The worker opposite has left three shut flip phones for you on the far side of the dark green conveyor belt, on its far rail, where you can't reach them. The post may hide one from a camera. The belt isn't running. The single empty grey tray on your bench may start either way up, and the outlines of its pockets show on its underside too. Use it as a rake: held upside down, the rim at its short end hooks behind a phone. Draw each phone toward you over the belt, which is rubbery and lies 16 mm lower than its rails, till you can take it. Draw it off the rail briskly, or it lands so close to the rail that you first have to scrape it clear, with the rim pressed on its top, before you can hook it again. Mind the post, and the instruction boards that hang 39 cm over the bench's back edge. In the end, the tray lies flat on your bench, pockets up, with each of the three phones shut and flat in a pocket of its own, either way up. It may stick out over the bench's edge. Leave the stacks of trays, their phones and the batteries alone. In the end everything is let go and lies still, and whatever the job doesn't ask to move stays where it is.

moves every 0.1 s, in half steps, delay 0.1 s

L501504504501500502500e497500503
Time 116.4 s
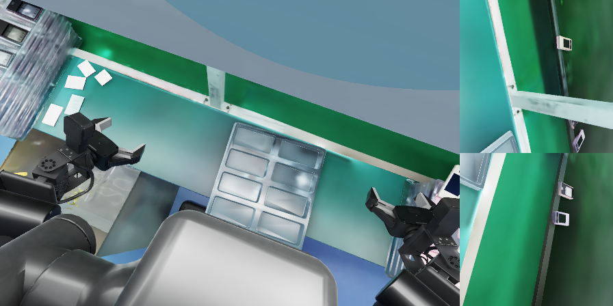C577 R602662263509560579599500488107e550655161 L438662303549559565579502439107e392625186

L503514512504504505500e489500512
L512530519509510510500e479498521
L523546520513516515500e470496532
L539564513514522519500e462494540
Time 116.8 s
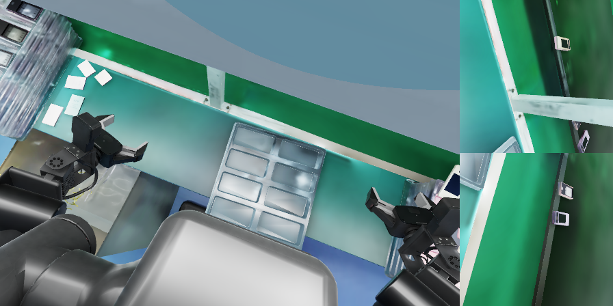C577 R602662263509560579599500488107e550655161 L439666306548558566576510436107e390625189

L556580498517530522500e456492549
L575592472518542524500e454488555
L588602436516552525500e453484560
L593608399515558523500e456482561
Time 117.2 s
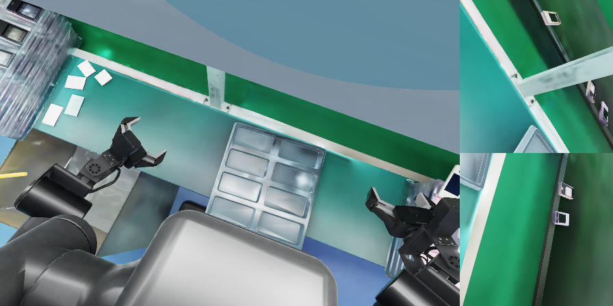C577 R602662263509560579599500488107e550655161 L454683303555557561551536421107e380623200

L588608361511564517500e460480562
L574602328506570515500e463478559
L551590307503570512500e468478555
L527572304500564506500e473478550
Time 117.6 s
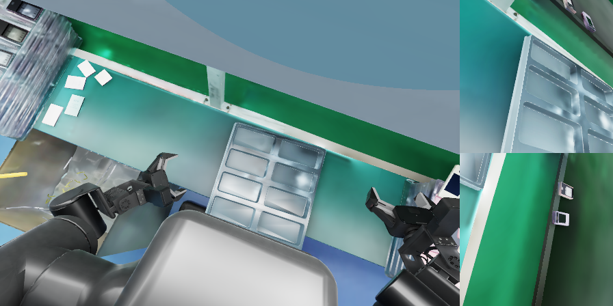C577 R602662263509560579599500488107e550655161 L468701276571559540511546412107e374620210

L505556319497554503500e480480544
L490538355494542502500e485484534
L488520410494526502500e491490519
L492508465498510501500e496496507
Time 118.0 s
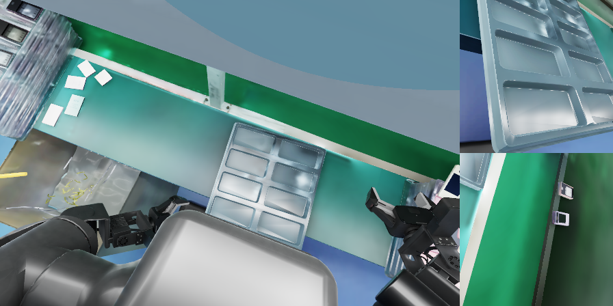C577 R602662263509560579599500488107e550655161 L470711242579561511477545414107e370616218

L498502492
hold
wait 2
R517488493 L504506493516504497500
R533478486 L509510489531506493500
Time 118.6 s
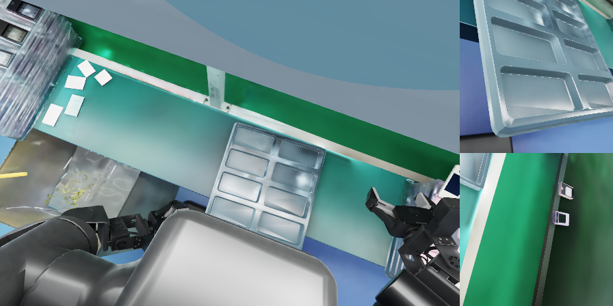C577 R602662262509560579599501488107e551655161 L470711241579560511476548415107e370616218

R545470483 L514510485532506488500
R545470483 L514508485532506488500
R547470484 L512506486532506488500
R547472484 L514504483531508487500
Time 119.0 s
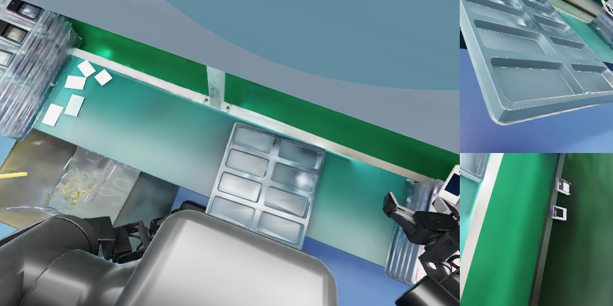C577 R609657259509560579599501488107e558654161 L472712238584550521476569432107e372620215

R545470483 L514504483533508486500
R545470483 L514504483533506486500
R528482490 L514504483532504488500
R512494497 L514502485534504488500
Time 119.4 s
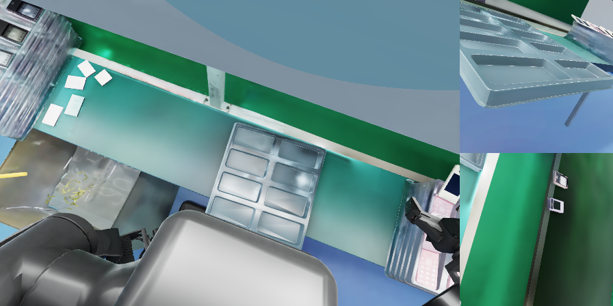C577 R618652256509560579599500488107e565652162 L474712234590535526481586453107e376624211

L516500485533506486500
Re506494492 L518502484533504486500
Re506494492 L521500487533502484460
R503500497 L523500485533502484460
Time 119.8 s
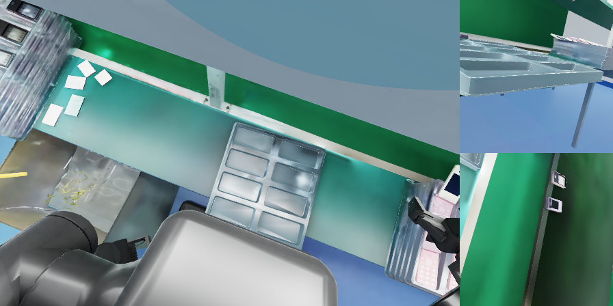C577 R618651256509560580599501488107e566651161 L478712230594517529489597477103e381629208

L531500491533502486465
L541500492530502487484
L529500500516500491460
L512502505503498497460
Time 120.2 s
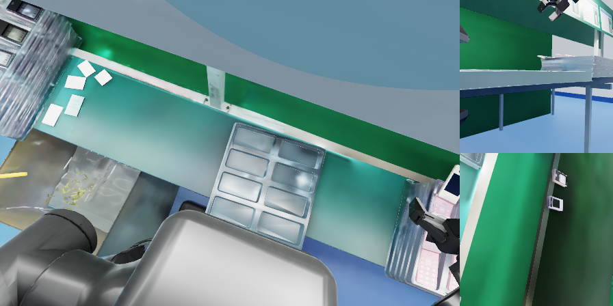C577 R618651256509560580599501488107e566651161 L483711227596502529499600499060e388636204

L501500504502498499460
L501500504502498499464
L501500502500500500476
L501500502500500500482
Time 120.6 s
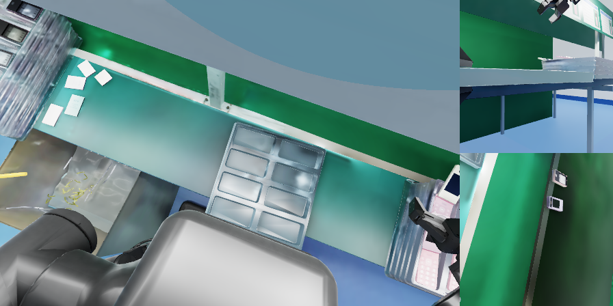C577 R618651256509560580599501488107e566651161 L484712227596501529499600500018e389636205

L501500502500500500482
L501500502500500500482
L473498508500510500490
L448496515500520500490
L435496526501522502490
L438496529501522502490
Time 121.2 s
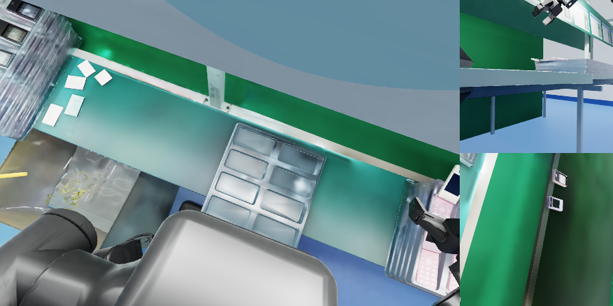C577 R618651256509560580599501488107e566651161 L478711229598501521500600499018e385635210

L441496532502522501490
L442498536502522501490
L440500538501520502490
L441502540501520502490
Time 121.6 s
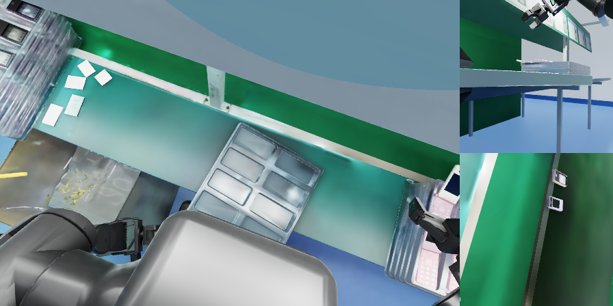C577 R618651256509560580599501488107e566651161 L466710235600500505500600499018e379631222

L444502544501518502490
L447502545502518501490
L447502547502518501490
L448500549501516502490
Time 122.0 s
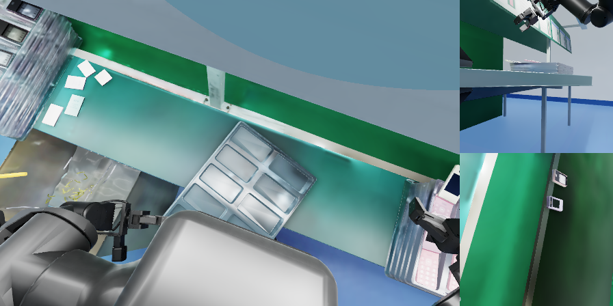C577 R618651256509560580599501488107e566651161 L455710243600501492499600499018e376629232

L450500550501516504490
L452502550503516503490
L456502549502514501490
L464502542502510501490
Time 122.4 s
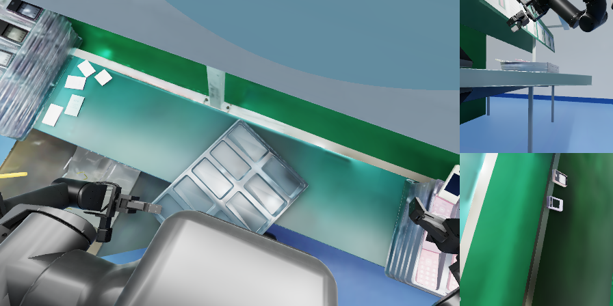C577 R618651256509560580599501488107e566651161 L445710252598501480498600500018e377629241

L473502535501508502490
L483502522
L487500519
L486500515500504500490
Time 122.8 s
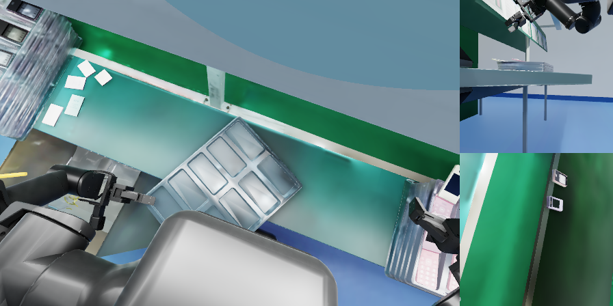C577 R618651256509560580599501488107e566651161 L440710257597502476498600500018e378630246

L484502515
L490502515
L493500511501502502490
L492500509e503496516
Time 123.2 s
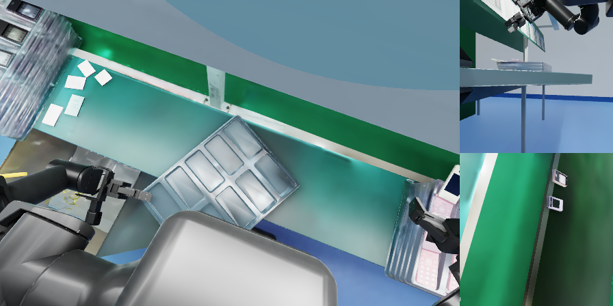C577 R618651256509560580599501488107e566651161 L437710260597502474498600500018e379630248

L490500509500502500490
L490502509
L493502511502502499490
L495500506
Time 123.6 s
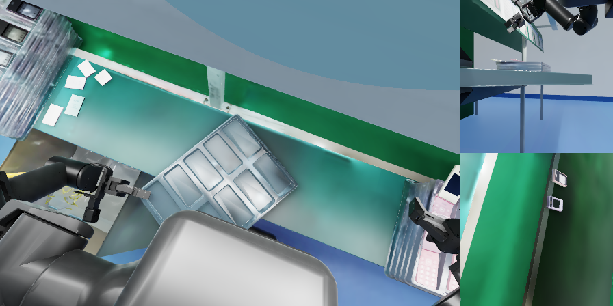C577 R618651256509560580599501488107e566651161 L435710262596502472498600501018e379630250

L499500502500502500540
L500500500499502502540
L500500500501500502540
L500500500500500500528
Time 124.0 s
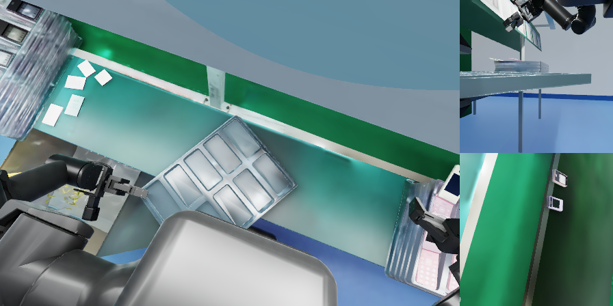C577 R618651256509560580599501488107e566651161 L436710262596503472497600501050e380630250

L498500499500500500516
L499502498500500500507
L500500500
hold
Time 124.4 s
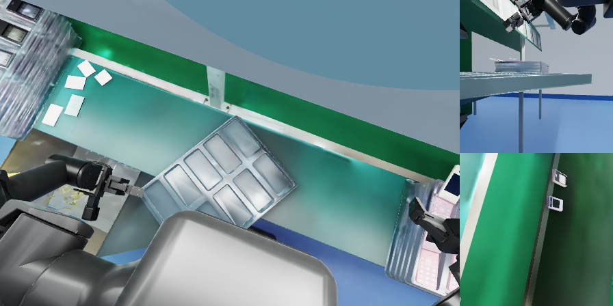C577 R618651256509560580599501488107e566651161 L435710263596503472498600501071e379630249

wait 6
L509502489500482500500
L517502480500466500500
L516502462496462499500
L514502462496462499500
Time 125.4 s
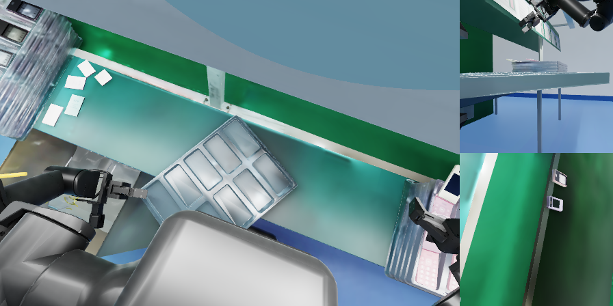C577 R618651256509560580599501488107e566651161 L438710262599502488498600501071e377629245

L516502462498462499500
L518502463498460499500
L520502463498460499500
L520500463498460499500
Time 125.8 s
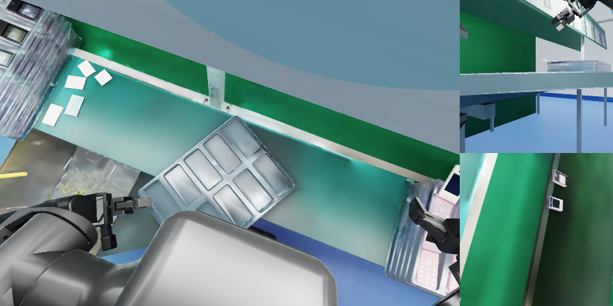C577 R618651256509560580599501488107e566651161 L443711256598502520498600501071e375627230

L519500465498460499500
L519500467498460499500
L520500469498460499500
L520500469498458499500
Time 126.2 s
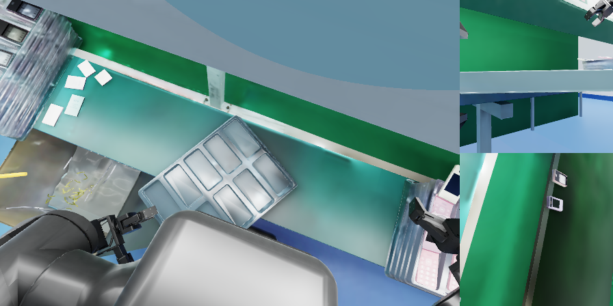C577 R618651256509560580599501488107e566651161 L446711251590501544498600500071e377627217

L518502470498458499500
L520502469499458498500
L519502473499458498500
L519502473499458498500
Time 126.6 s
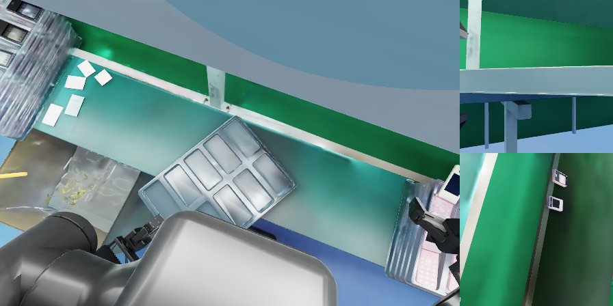C577 R618651256509560580599501488107e566651161 L450711246573500568499600500071e384629201

L519502472499460498500
L518504470498460499500
L511504482498476499500
L506502492498492501460
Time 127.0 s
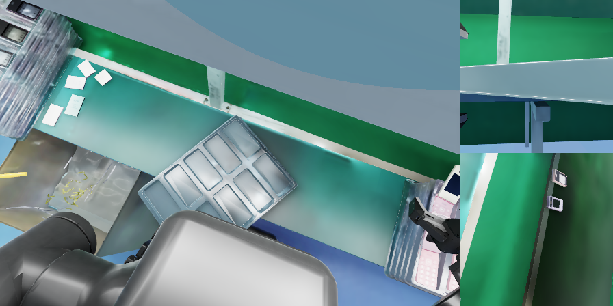C577 R618651256509560580599501488107e566651161 L454711240551500586501600500071e396631188

L496500501501498502460
L498500501500498500460
L500500500500498500460
L498500501500500500469
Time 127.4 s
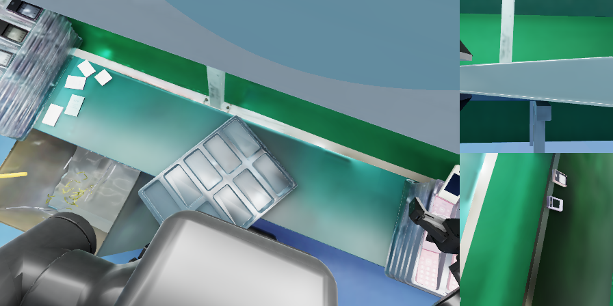C577 R618651256509560580599501488107e566651161 L454711240551500586500600500016e397631187

L498500501500500500485
L498500501500500500485
L500500500500500500485
L498474494
L495448489
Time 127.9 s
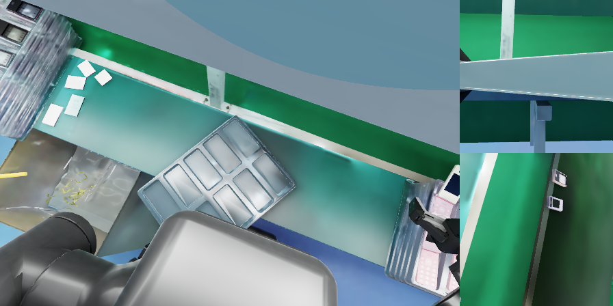C577 R618651256509560580599501488107e566651161 L454710240550500587500600500016e397630186

L497462488
L498488492
hold
hold
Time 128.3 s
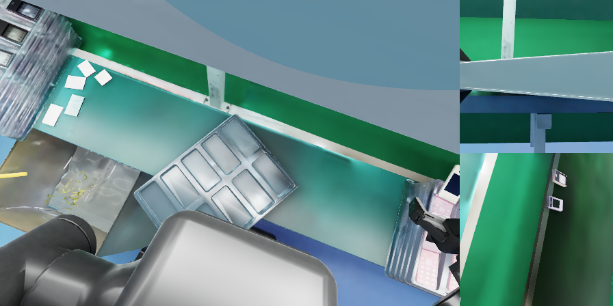C577 R618651256509560580599501488107e566651161 L453705239550500586500600500016e394626185

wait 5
L507498508499502498490e497504505
L524498532500508492490e492514521
L551494566502516485490e485532546
L579484598504524480490e480546573
L601470614506534477490e477552597
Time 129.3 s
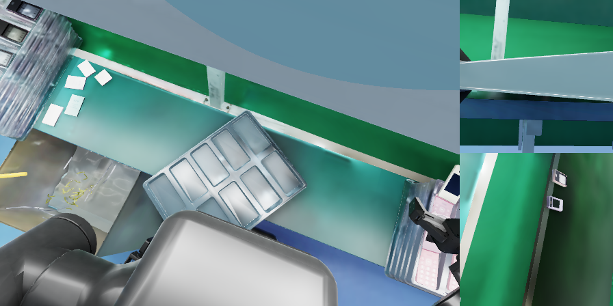C577 R618651256509560580599501488107e566651161 L460705247557498582506600499016e392630192

L617452620508542479490e475550618
L625434617509550483490e474542637
L627418604511558488490e476528651
L617406584516562497490e476510659
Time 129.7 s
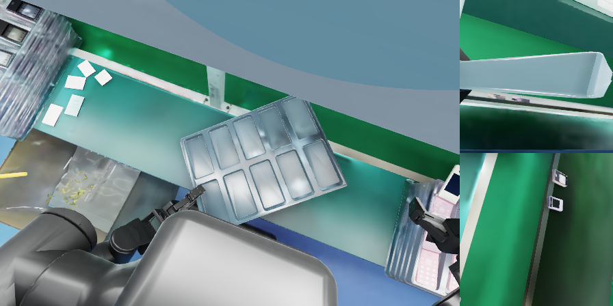C577 R618651256509560580599501488107e566651161 L487694271583487555518598496016e386637219

L600404562521564506490e479488661
L579408541524564516490e481466654
L552418526526558524490e483448639
L527430513527552527490e483432620
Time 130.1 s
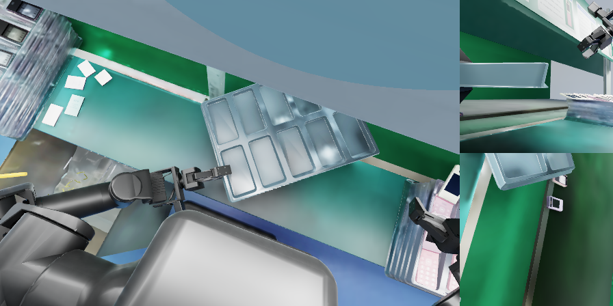C577 R618651256509560580599501488107e566651161 L502680278598492517508600501016e382634245

L504448507526546532490e484424601
L486460508527540534490e486422579
L476468509526530532490e486426558
L472474510523522527490e487436539
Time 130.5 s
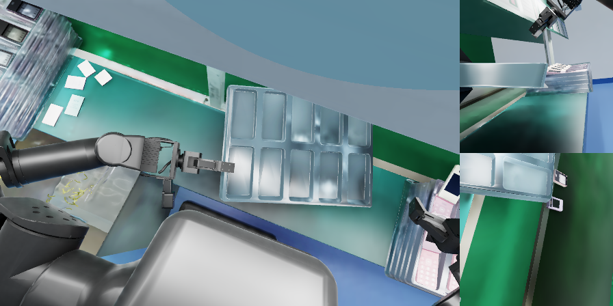C577 R618651256509560580599501488107e566651161 L501671278597519484484596522016e379619264

L475482507514516519490e491452526
L485488506509508510490e496472514
L495494504506504505490e497488505
hold
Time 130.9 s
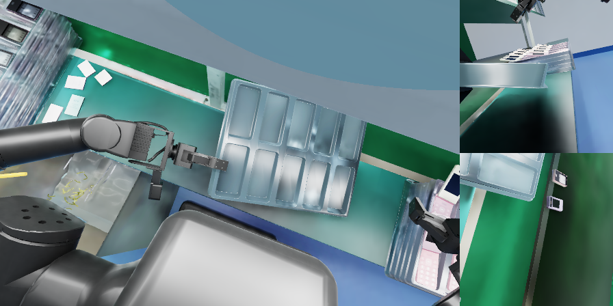C577 R618651256509560580599501488107e566651161 L497669279593529479478593530016e377612268

hold
hold
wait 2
L501498502455486509490
L501500502412472520490
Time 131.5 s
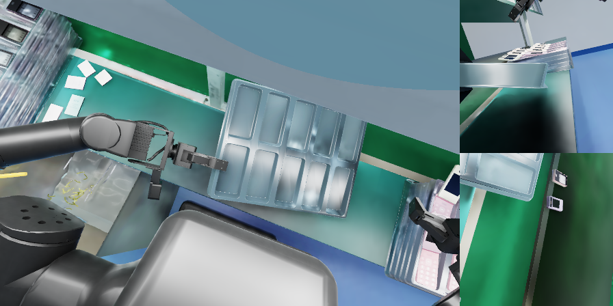C577 R618651256509560580599501488107e566651161 L497668278593530478475594523016e377612269

L501504502402468523490
L500504500401468523490
L499506496401470523490
L494516493399470526490
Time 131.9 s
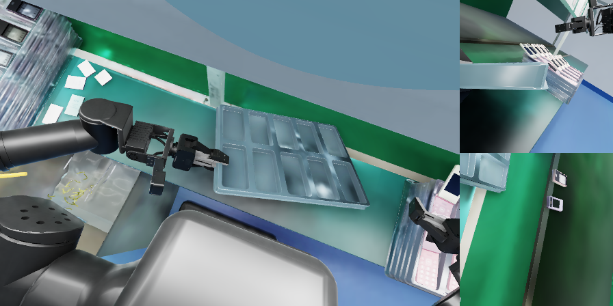C577 R618651256509560580599501488107e566651161 L498666280594528479465578449017e378614268

L493516492399470526490
L493514490400470528483
L492518488398472528481
L489524484396472529476
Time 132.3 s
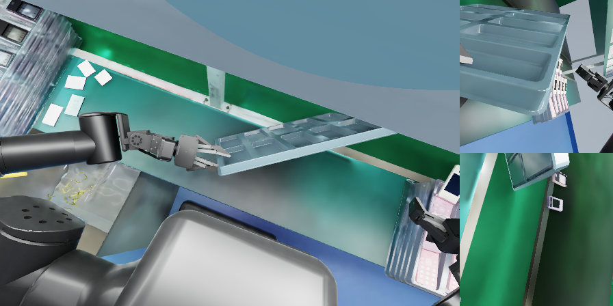C577 R618651256509560580599501488107e566651161 L499665281594527479475515404027e376612267

L487528485396472531471
L485532486395472533465
L483538484438486525460
L500500500500500500460
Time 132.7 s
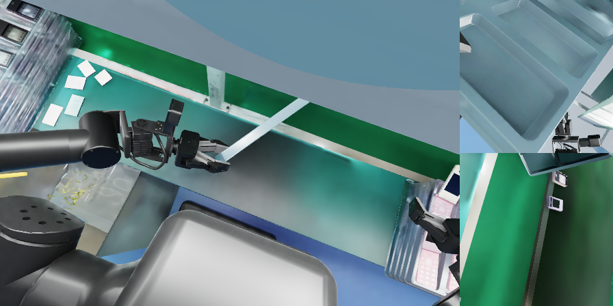C577 R618651256509560580599501488107e566651161 L500663281595524479495448415041e376609268

L500500500500500500460
L501496498498500499470
L496508493495500504479
L496506495497500503478
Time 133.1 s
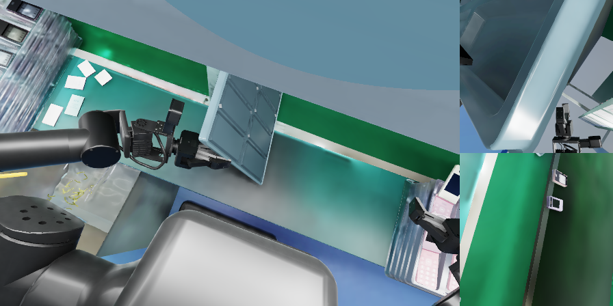C577 R618651256509560580599501488107e566651161 L500662282595524480495449414022e376609268

L496508495499502502478
L497506497
L497506497
L499506498
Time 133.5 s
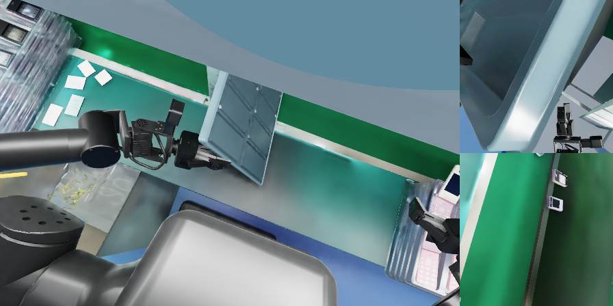C577 R618651256509560580599501488107e566651161 L500662281595525479495449414022e376609268

L499504498
hold
hold
hold
L504508513
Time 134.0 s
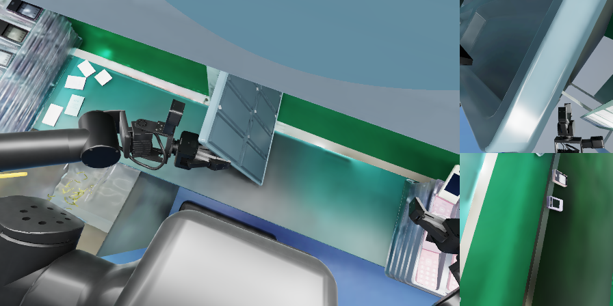C577 R618651256509560580599501488107e566651161 L500663281595525479495448414022e376609268

L508514527501500498490
L507508523
L506504521
L507504523505498496490
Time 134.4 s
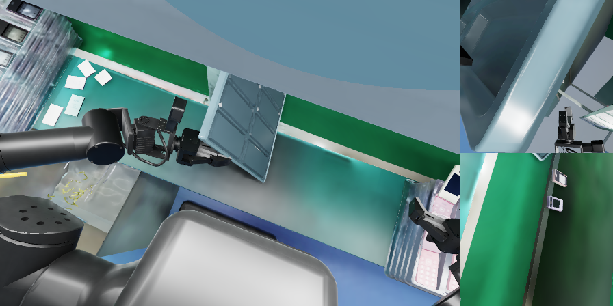C577 R618651256509560580599501488107e566651161 L501666284595524479494448415022e377612268

L507506525506498498490
L506500515
L506500513
L506500515
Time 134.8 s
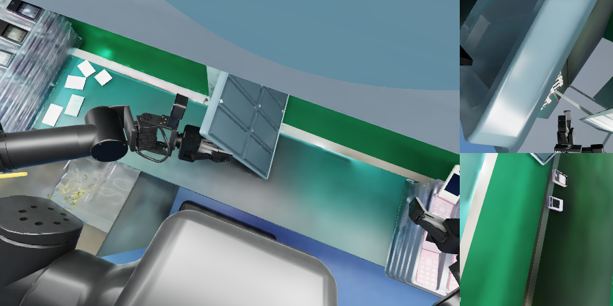C577 R618651256509560580599501488107e566651161 L502667287595524480495449414021e379614269

L505500515503500497490
L504500513
L505500515
L506498515
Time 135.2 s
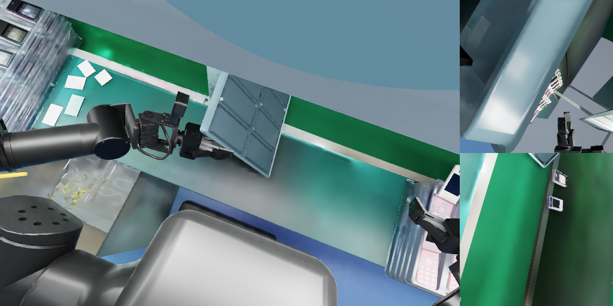C577 R618651256509560580599501488107e566651161 L502668289595524480494450414021e379616269

L506498513
L504498507
L502496506
L501496504
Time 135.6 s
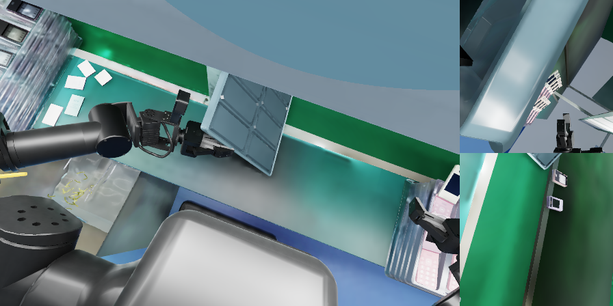C577 R618651256509560580599501488107e566651161 L503669291595524480494450414020e380617270

L501496504
L501496504
L501496504
L501496502
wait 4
R501504504e499502502
R503512516501498502500e500506513
R504524534503494503500e499510525
R501536552503490503500e497516540
R493552569501486504500e497518553
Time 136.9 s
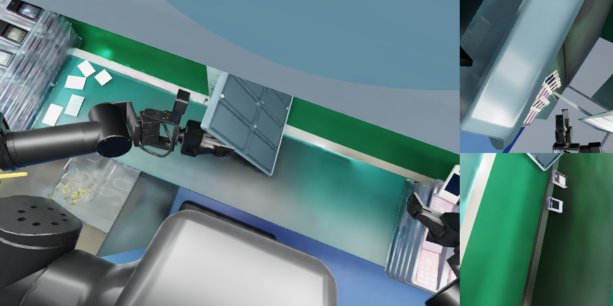C577 R620656261506560580600501491107e566653166 L503668291595523480494450413020e380617270

R480562587499478504500e497518566
R466572602497474505500e497518576
R448578613494468502500e495516583
R425584620491460498500e495512589
